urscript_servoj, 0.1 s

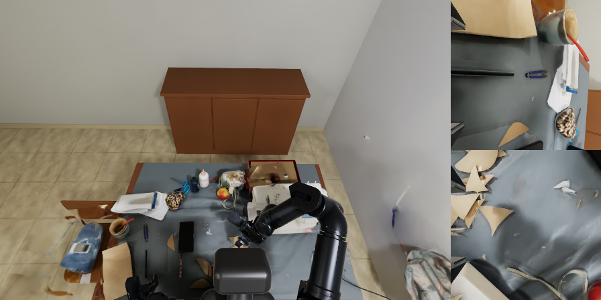R joints 61 -164 -36 -121 -132 14 -28, 357 -52 94, 24 16 -96, 76 -64 8, 72. L joints 97 58 18 -131 50 -27 36, 182 408 63, 81 18 -56, 22 -98 0, 94. Camera -80 44 1269, 65 0 -76, 1 -100 1
servoj([1.0680, -2.8675, -0.6226, -2.1066, -2.3019, 0.2481, -0.4969]) # right
rq_move(83) # right
servoj([1.6939, 1.0078, 0.3184, -2.2915, 0.8772, -0.4710, 0.6198]) # left
rq_move(30) # left

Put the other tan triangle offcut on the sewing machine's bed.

servoj([1.2338, -2.8651, -0.7253, -1.9155, -2.3445, 0.3188, -0.5033]) # right
rq_move(82) # right
rq_move(29) # left
